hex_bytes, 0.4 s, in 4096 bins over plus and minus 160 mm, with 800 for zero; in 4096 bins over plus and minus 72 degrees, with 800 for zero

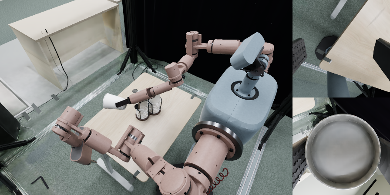R -137 757 617, -89 45 -4, -29 -64 -71, 68. L -267 893 398, 16 97 18, -1 -18 98, 82. Camera 1125, 0 75 66, 100 0 0

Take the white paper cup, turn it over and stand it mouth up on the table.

80080080080080080034A6B6E2553352465598C014
